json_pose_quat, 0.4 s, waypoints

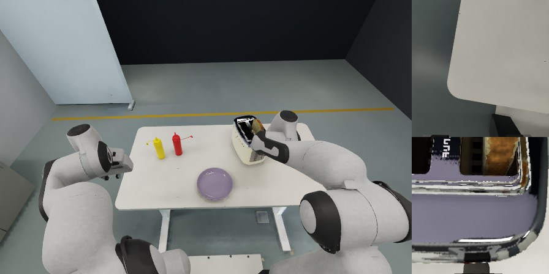R 561 -240 180, 24 5 -97, 27 -96 2, 0. L 346 473 251, -1 0 -100, 19 -98 0, 35. Camera -83 61 961, 68 2 -74, 0 -100 -2
{"right": {"position": [0.561, -0.240, 0.180], "rotation": [0.006, -0.983, -0.138, -0.123], "gripper": 0.000}, "left": {"position": [0.346, 0.473, 0.251], "rotation": [0.001, 0.996, 0.093, -0.004], "gripper": 0.035}}

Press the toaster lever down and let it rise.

{"right": {"position": [0.553, -0.239, 0.135], "rotation": [0.015, -0.983, -0.129, -0.129]}, "left": {"gripper": 0.036}}
